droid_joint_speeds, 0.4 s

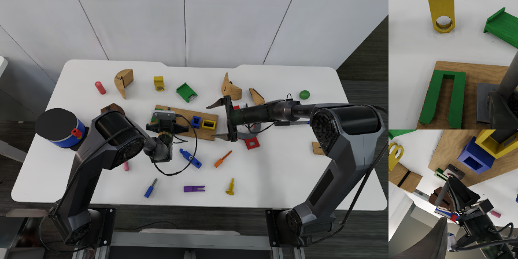R joints 8 115 -55 81 53 6, 340 -79 119, 12 84 -54, -87 -18 -46, 99. L joints -46 132 -49 -49 -55 11, 395 92 44, 87 -2 -49, -3 -100 -2, 12. Camera -12 3 765, 44 -2 -90, 0 -100 2

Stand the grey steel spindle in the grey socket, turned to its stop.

[0.00, 0.00, 0.00, 0.00, 0.00, 0.00, 0.00, 0.41, -0.05, 0.24, 1.15, -0.10, -0.23, 1.00]
